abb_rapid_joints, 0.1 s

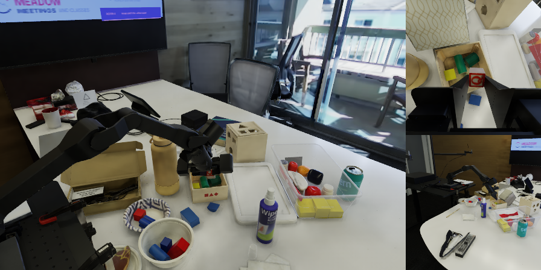R joints -2 157 122 -24 -12 -39, 624 16 107, 52 19 -83, 59 -78 20, 24. Camera 126 -509 638, 59 66 -46, 74 -67 -1
MoveAbsJ [-1.7,156.9,122.5,-23.6,-11.8,-39.0], vmax, fine, tool0;
g_MoveTo 24.1;

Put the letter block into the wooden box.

MoveAbsJ [-1.2,159.9,125.5,-23.6,-11.8,-38.9], vmax, fine, tool0;
g_MoveTo 18.2;
